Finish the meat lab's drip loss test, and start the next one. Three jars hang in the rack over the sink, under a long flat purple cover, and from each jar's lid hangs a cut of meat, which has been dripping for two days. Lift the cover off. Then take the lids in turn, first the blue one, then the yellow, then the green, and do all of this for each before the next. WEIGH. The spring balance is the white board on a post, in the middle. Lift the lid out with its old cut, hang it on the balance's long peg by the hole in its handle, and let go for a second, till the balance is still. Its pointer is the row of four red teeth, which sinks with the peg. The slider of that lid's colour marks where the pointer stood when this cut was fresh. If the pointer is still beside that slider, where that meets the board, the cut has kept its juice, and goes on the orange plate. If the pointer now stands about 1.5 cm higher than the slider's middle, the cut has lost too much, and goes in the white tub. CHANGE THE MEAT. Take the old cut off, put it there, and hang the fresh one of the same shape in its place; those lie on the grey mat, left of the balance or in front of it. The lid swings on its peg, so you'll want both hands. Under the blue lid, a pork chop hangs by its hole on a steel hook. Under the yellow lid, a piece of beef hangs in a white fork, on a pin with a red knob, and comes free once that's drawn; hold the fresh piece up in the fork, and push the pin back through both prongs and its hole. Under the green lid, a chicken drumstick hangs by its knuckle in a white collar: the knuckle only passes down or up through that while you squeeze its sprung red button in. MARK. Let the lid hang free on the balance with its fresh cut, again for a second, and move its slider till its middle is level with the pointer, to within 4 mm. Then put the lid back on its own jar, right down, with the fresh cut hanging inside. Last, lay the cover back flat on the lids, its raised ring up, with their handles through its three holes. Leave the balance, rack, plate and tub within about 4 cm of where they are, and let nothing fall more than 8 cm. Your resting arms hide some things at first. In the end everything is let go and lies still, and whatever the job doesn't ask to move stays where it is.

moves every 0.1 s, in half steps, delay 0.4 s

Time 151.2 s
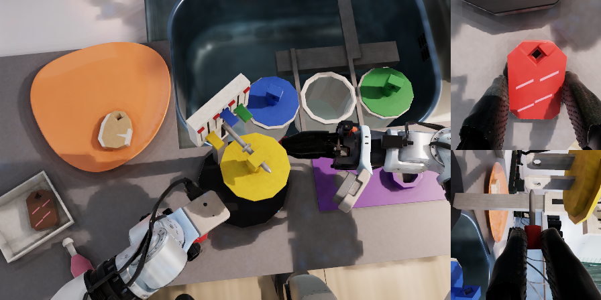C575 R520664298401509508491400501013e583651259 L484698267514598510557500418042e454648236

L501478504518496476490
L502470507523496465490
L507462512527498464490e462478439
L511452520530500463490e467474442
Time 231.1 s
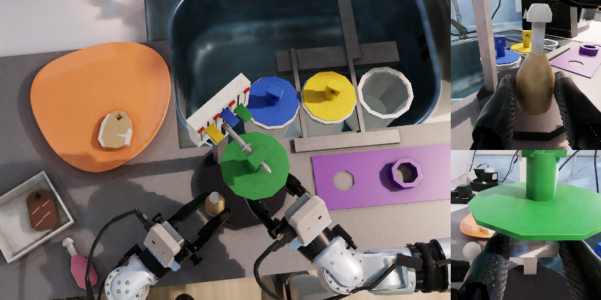C575 R508663287433500574574500567038e585658253 L495681279571501570570496429030e460672202

L443480496475484507490
L431480494470480510490
L440484497477482508490
L440482497477482506490
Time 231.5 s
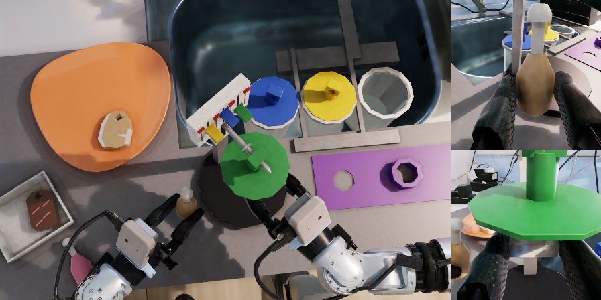C575 R508663287433500574574500567038e585658253 L485678278564516575577491436030e453665198

L426480495472480510490
L438484496478484510490
L438484496477482508490
L424488496472478510490
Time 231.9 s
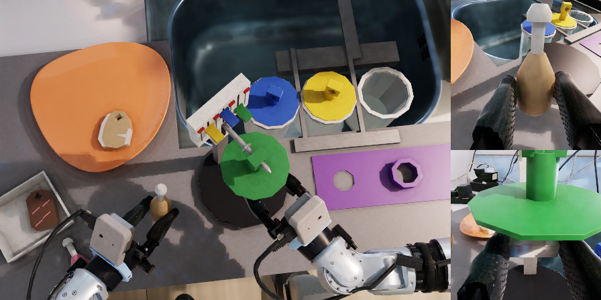C575 R508663287433500574574500567038e585658253 L476676277557531576582486445030e448657197

L406492493466474515490
L402498492464472515490
L403510490463472514490
L403520488461474513490
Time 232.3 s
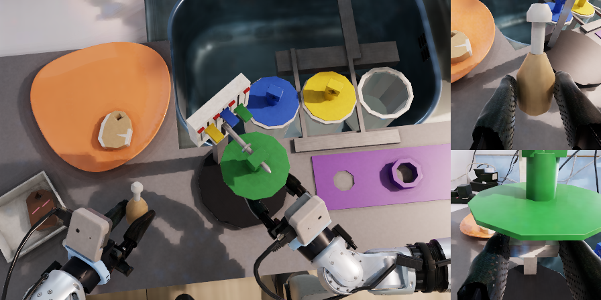C575 R508663287433500574574500567038e585658253 L467675276548547574587483454030e445649198

L433520486472480509490
L425524484471478512490
L417524484468478516490
L426514489477480514490
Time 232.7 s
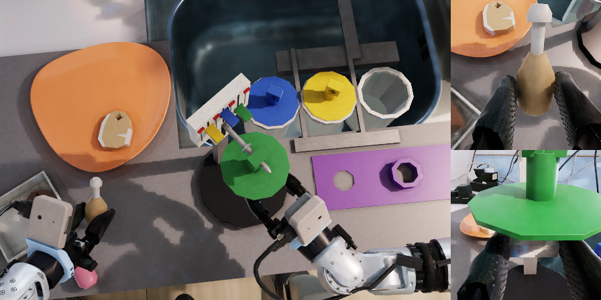C575 R508663287433500574574500567038e585658253 L451675275533567566594483470030e442641203

L423526479471478514490
L416524481468476516490
L427514487475480514490
L422524475471478514490
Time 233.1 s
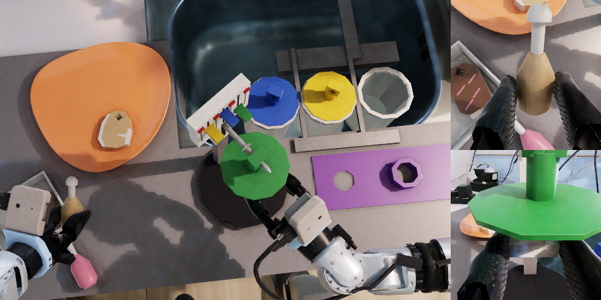C575 R508663287433500574574500567038e585658253 L443678274524578558597486480030e442638208

L415524477468476516490
L428514483475478514490
L428524475475478514490
L428528475475480514490
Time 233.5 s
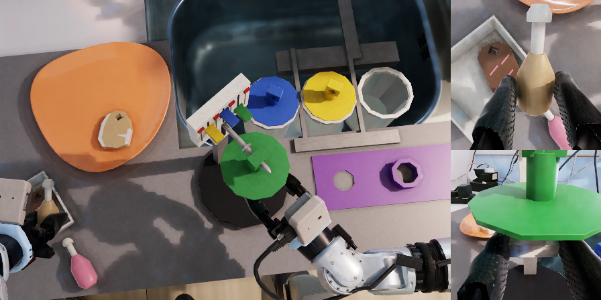C575 R508663287433500574574500567038e585658253 L433681273514587547599490489030e442637215

L442534483482484511490
L454542478489486509490
L474528484496490505490
L479508492501494504490
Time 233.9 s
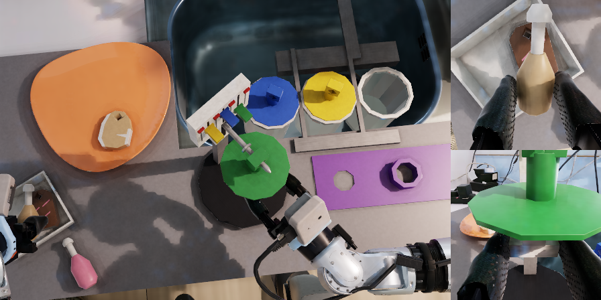C575 R508663287433500574574500567038e585658253 L424686273505594533600495499030e444637223

L487498494501494502514
L489498495499494502509
L489496495
L488496492499494502500
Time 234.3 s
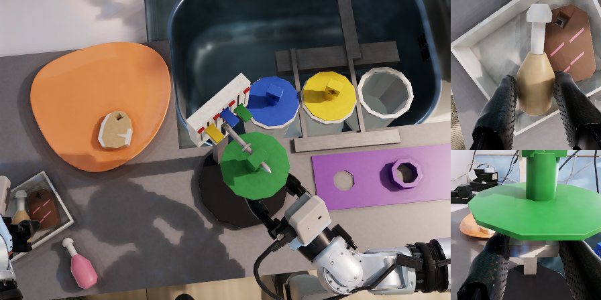C575 R508663287433500574574500567038e585658253 L420692271501596529600498502030e446639227

L486496492499494504500
L488496492
L486476490512494503500
L486456490524494503500
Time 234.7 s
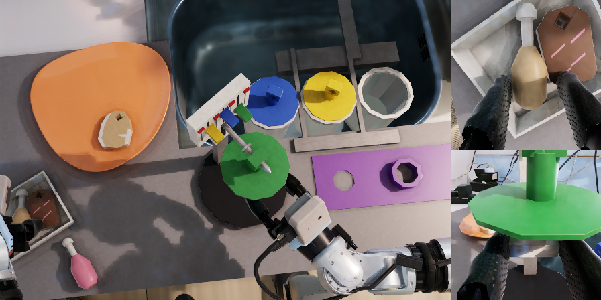C575 R508663287433500574574500567038e585658253 L420692271501596529600498503039e446640227

L493440494534496499500
L502430509539498501500
L499446510529498500500
L498464514516498501500
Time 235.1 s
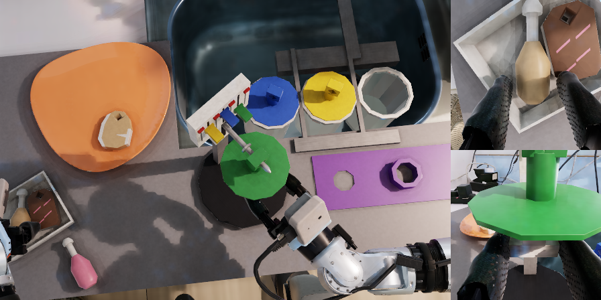C575 R508663287433500574574500567038e585658253 L418691269499595531600500503039e445639224

L491478510508496500500
L487486500504494501500
L487490496502494501500
L487490496501494502500
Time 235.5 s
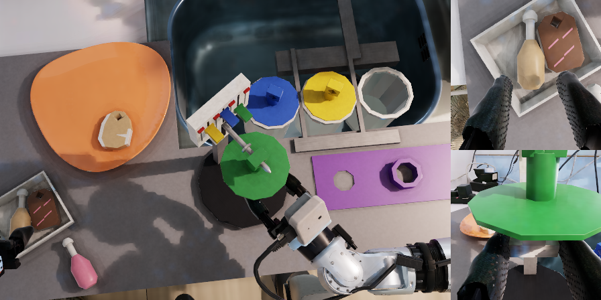C575 R508663287433500574574500567038e585658253 L419684269500589545600499502039e442637214

L487492496501494502500
L487492496502494501500
L487492496502494501500
L487492496502494501500
L487492496502494501500
L487490496501494502500
L487492496501494502500
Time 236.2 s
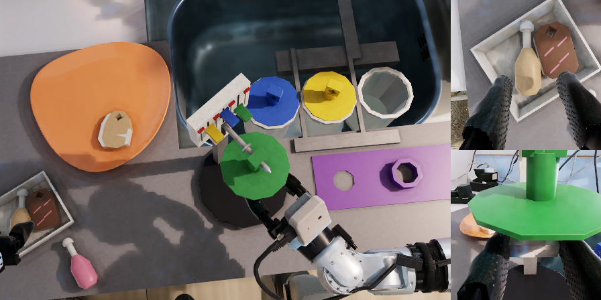C575 R508663287433500574574500567038e585658253 L420683270500588547600499502039e442637214

L488492497501494502500
L487490496502494501500
L487490496502494501500
L487492496502494501500
L487492496501494502500
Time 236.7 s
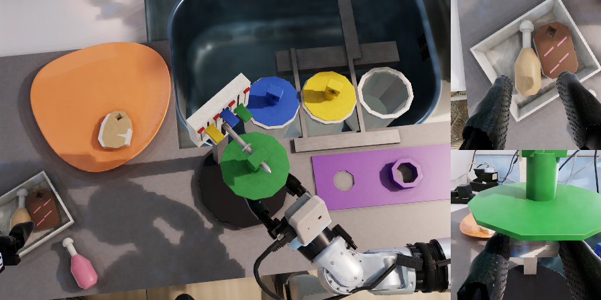C575 R508663287433500574574500567038e585658253 L420683270500588547600499502039e442637214

L487492496501494502500
L487492496502494501500
L487492496502494501500
L487492496502494501500
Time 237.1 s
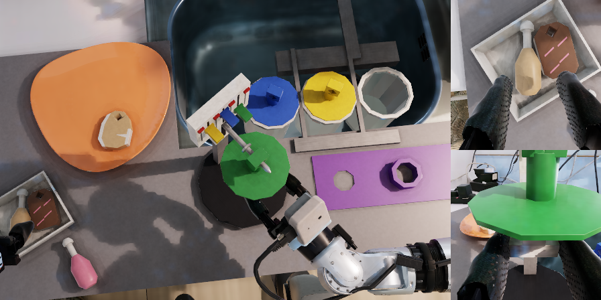C575 R508663287433500574574500567038e585658253 L420683270500588547600499502039e442637214

L487492496501494502500
L487492496501494502500
L487492496501494502500
L487492494502494501500
L487492494502494501500
L487490496502494501500
L486488498503494503500
L485490495503494503500
L487490496501494502500
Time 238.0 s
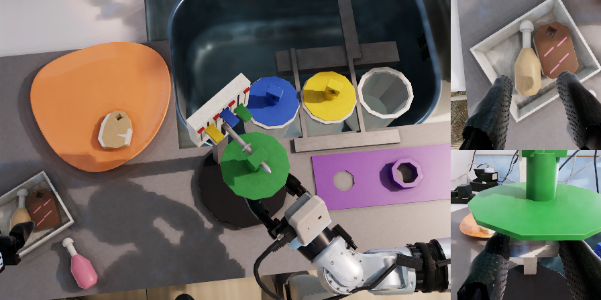C575 R508663287433500574574500567038e585658253 L420683270500588547600499502039e442637214

L487488496504494501500
L485488495502494501500
L485490495502494501500
L484488497501492502500
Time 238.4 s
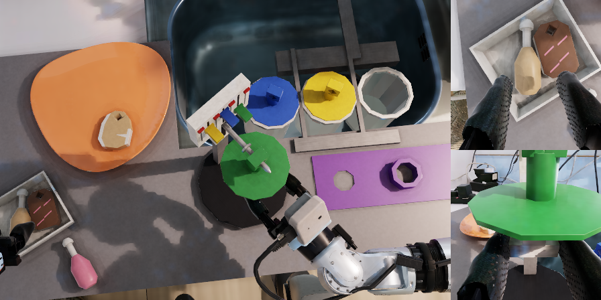C575 R508663287433500574574500567038e585658253 L420683270500588547600499502039e442637214

L487492496501494502500
L487492496501494502500
L487492496503494503500
L487492496501494502500
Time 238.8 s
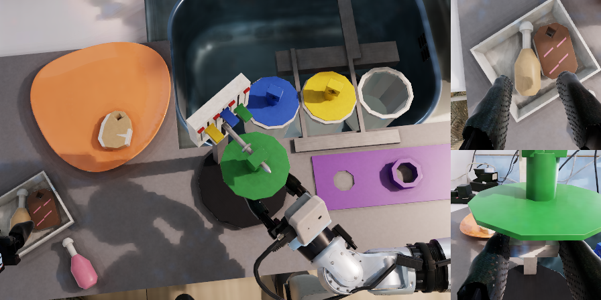C575 R508663287433500574574500567038e585658253 L420683270501588547600498502039e442637214

L487490496502494501500
L486488498502494501500
L487492494502494501500
L487492496501494502500
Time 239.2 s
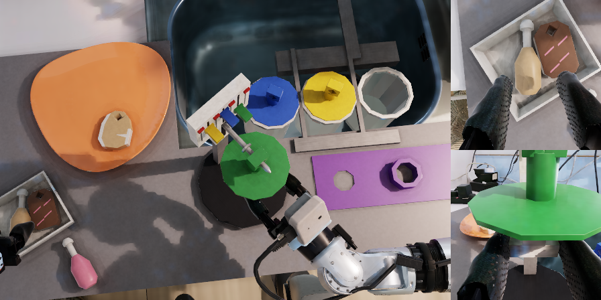C575 R508663287433500574574500567038e585658253 L420683270500588547600499502039e442637214

L487490496501494502500
L484488497503494503500
L487490496504494501500
L487490496504494501500
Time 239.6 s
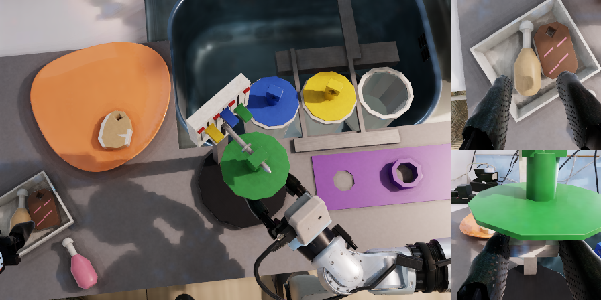C575 R508663287433500574574500567038e585658253 L420683270501588547600498502039e442637214

L484488497501494502500
L484488497501494502500
L483490495501492502500
L484492491501492502500
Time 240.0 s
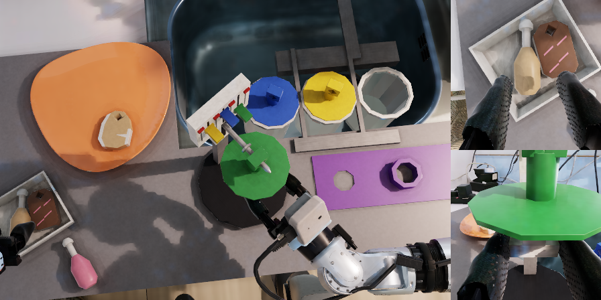C575 R508663287433500574574500567038e585658253 L420683270501588547600498502039e442637214

L485492494501494502500
L487490496501494502500
L485490495501494502500
L485490495502494501500
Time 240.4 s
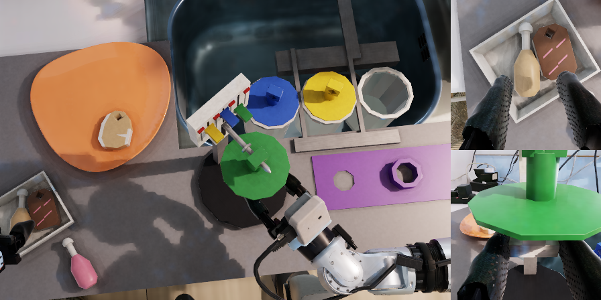C575 R508663287433500574574500567038e585658253 L420683270501588547600498502039e442637214

L487490496502494501500
L485490495501494502500
L485490495501494502500
L485490495501494502500
L493488489513484506510
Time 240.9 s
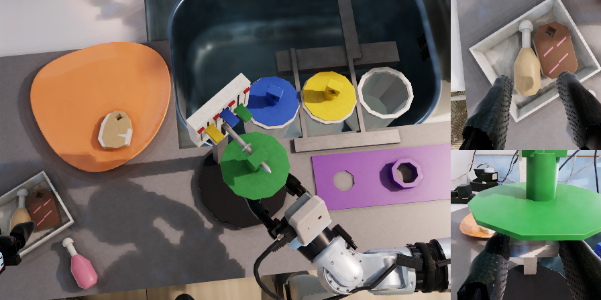C575 R508663287433500574574500567038e585658253 L420683270500588547600498502039e442637214

L499486483524476509510
L517478491535472508506
L526462510545474511500
L532458512546472514500
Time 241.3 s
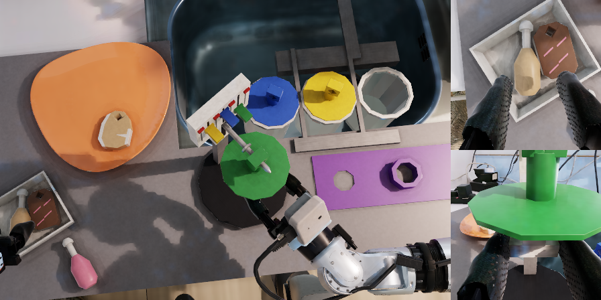C575 R508663287433500574574500567038e585658253 L419684268498588547600500504043e442638211

L535458508546472514500
L536458498544472515500
L537462488541472516500
L539470480537474517500
